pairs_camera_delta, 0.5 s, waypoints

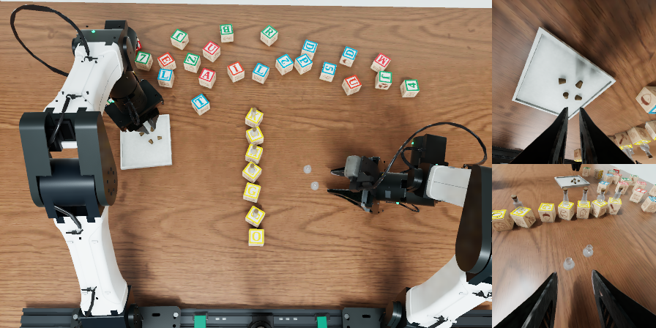R 184 38 875, -87 -7 49, 23 -94 27, 40. L -208 -79 900, 13 45 88, 76 -62 20, 16. Camera 877, 2 -34 -94

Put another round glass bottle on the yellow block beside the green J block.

R: position x=-10 y=+7 z=+10 rotation rx=-3.6 ry=-2.1 rz=+1.4 grip=-1 | L: position x=-6 y=+17 z=+17 rotation rx=-2.9 ry=-1.9 rz=-1.3 grip=+1
